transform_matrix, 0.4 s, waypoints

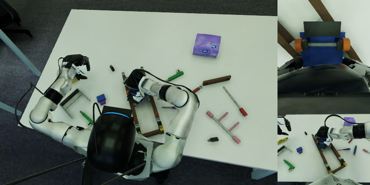R 319 43 61, 1 0 -100, 19 98 0, 75, tips -34 41 130, -35 127 124, -56 44 53. L 324 276 143, -1 -28 -96, 100 -3 0, 31, tips 24 63 123, 29 105 124, 53 40 49. Camera -98 -164 902, 42 21 -88, 20 -97 -14
right matrix: -0.982 0.190 0.009 0.319 0.190 0.982 -0.003 0.043 -0.009 -0.001 -1.000 0.061; gripper: 0.075; thumb: -0.034 0.041 0.130; index: -0.035 0.127 0.124; middle: -0.056 0.044 0.053
left matrix: 0.024 1.000 -0.009 0.324 0.959 -0.025 -0.283 0.276 -0.284 -0.002 -0.959 0.143; gripper: 0.031; thumb: 0.024 0.063 0.123; index: 0.029 0.105 0.124; middle: 0.053 0.040 0.049

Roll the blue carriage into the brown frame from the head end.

right matrix: -0.982 0.190 0.005 0.318 0.189 0.977 0.099 0.038 0.014 0.098 -0.995 0.096; gripper: 0.031; thumb: -0.033 0.041 0.130
left matrix: 0.146 0.983 0.111 0.322 0.908 -0.088 -0.410 0.247 -0.393 0.161 -0.905 0.155; gripper: 0.082; thumb: 0.029 0.048 0.123; index: 0.033 0.119 0.125
